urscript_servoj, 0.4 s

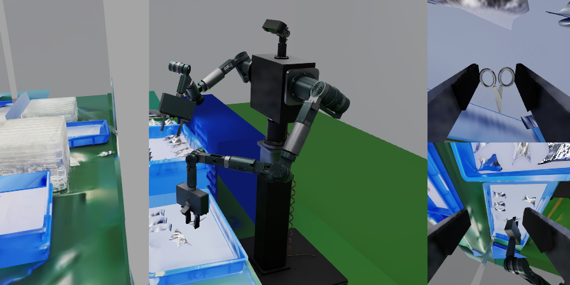R joints -31 96 52 -82 28 107 141, 535 -20 374, 35 19 -91, -94 8 -34, 70. L joints -122 -79 144 -76 -32 89 -71, 525 265 57, 0 0 -100, 41 -91 0, 44. Camera 947 1675 949, -32 -88 -34, -94 34 0
servoj([-0.5460, 1.6841, 0.9128, -1.4268, 0.4898, 1.8669, 2.4538]) # right
rq_move(32) # right
servoj([-2.1347, -1.3862, 2.5116, -1.3180, -0.5514, 1.5466, -1.2337]) # left
rq_move(113) # left

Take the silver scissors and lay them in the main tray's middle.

rq_move(31) # right
servoj([-2.1420, -1.3791, 2.5043, -1.3440, -0.5609, 1.5660, -1.2418]) # left
rq_move(255) # left
